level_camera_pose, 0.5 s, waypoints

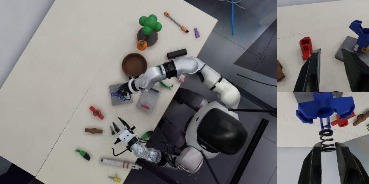R -80 945 34, -67 72 -20, 13 -16 -98, 19. L -97 977 -104, -62 25 75, 77 -2 64, 25. Camera 1083, 0 100 4, 100 0 0
R480736259433572480513484402019 L476744224438525575577498564025

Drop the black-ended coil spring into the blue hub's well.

R479739257433573483515491402006
